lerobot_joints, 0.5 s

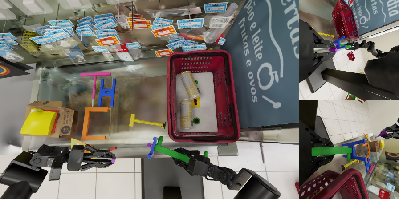R joints 22 -49 31 -137 -3 36 26, 207 -33 90, 22 68 -70, 94 -33 -2, 29. L joints 49 67 22 -110 27 -33 -72, 206 240 235, -11 -86 -50, -95 24 -19, 15. Camera 296 -6 882, 24 12 -96, -1 -99 -13
{"right_j1.pos": 22.0, "right_j2.pos": -48.6, "right_j3.pos": 30.8, "right_j4.pos": -136.8, "right_j5.pos": -3.4, "right_j6.pos": 36.2, "right_j7.pos": 25.6, "right_grip.pos": 28, "left_j1.pos": 49.0, "left_j2.pos": 66.7, "left_j3.pos": 22.3, "left_j4.pos": -109.9, "left_j5.pos": 27.1, "left_j6.pos": -32.9, "left_j7.pos": -71.5, "left_grip.pos": 15}

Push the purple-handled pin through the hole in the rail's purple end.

{"right_j1.pos": 22.0, "right_j2.pos": -48.6, "right_j3.pos": 30.8, "right_j4.pos": -136.8, "right_j5.pos": -3.4, "right_j6.pos": 36.2, "right_j7.pos": 25.6, "right_grip.pos": 0, "left_j1.pos": 25.4, "left_j2.pos": 60.5, "left_j3.pos": -7.8, "left_j4.pos": -116.0, "left_j5.pos": 28.5, "left_j6.pos": -17.1, "left_j7.pos": -57.0, "left_grip.pos": 0}
